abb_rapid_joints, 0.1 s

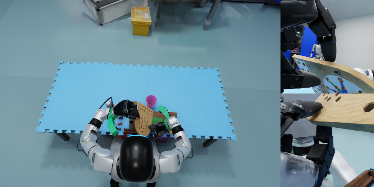R joints -28 -37 33 16 30 77 69, 214 -66 169, -44 69 58, 13 69 -72, 7, tips 8 81 122, 5 97 116, -42 46 51. L joints -37 40 -33 17 23 -63 20, 249 2 242, -8 -79 -60, 14 59 -79, 28, tips -5 -70 128, -6 -105 123, -46 -48 60. Camera -132 -2 1105, 52 -1 -85, 1 -100 2
T_ROB_R: MoveAbsJ [-28.3,-37.3,32.6,16.3,30.3,76.7,69.1], vmax, fine, tool0;
T_ROB_R: g_MoveTo 6.9;
T_ROB_R: Set_thumb [8.3,80.8,121.6];
T_ROB_R: Set_index [4.7,97.0,116.2];
T_ROB_R: Set_middle [-42.2,46.0,50.9];
T_ROB_L: MoveAbsJ [-37.3,39.9,-33.0,17.3,23.4,-62.6,20.4], vmax, fine, tool0;
T_ROB_L: g_MoveTo 28.5;
T_ROB_L: Set_thumb [-5.3,-70.2,128.3];
T_ROB_L: Set_index [-6.3,-105.5,123.4];
T_ROB_L: Set_middle [-46.2,-48.0,60.0];

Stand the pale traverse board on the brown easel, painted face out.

T_ROB_R: g_MoveTo 0.0;
T_ROB_R: Set_index [4.7,97.1,116.3];
T_ROB_L: MoveAbsJ [-37.6,38.6,-33.5,16.9,24.9,-61.6,20.1], vmax, fine, tool0;
T_ROB_L: g_MoveTo 34.7;
T_ROB_L: Set_thumb [-5.3,-70.3,128.2];
T_ROB_L: Set_index [-6.1,-104.7,123.2];
